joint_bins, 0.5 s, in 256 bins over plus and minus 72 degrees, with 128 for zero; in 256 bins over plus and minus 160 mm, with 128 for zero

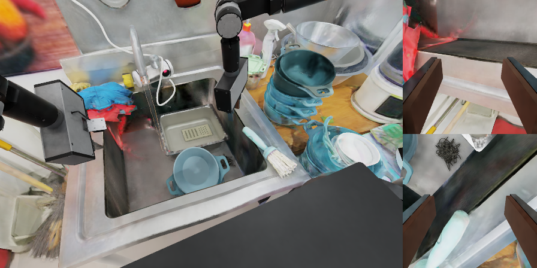R joints 24 79 -27 -87 112 82 25, 509 -298 305, -1 -19 -98, 66 -74 14, 50. L joints -12 88 -9 -112 -80 98 -16, 495 114 379, 41 -9 -91, -91 4 -42, 41. Torso joints 476. Base. Head -22 53. Camera 130 -22 772, 56 -23 -79, -37 -93 1

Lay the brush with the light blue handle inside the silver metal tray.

144 104 124 98 145 118 175 168 128 128 128 128 128 128 128 139 128 128 128 128 128 128
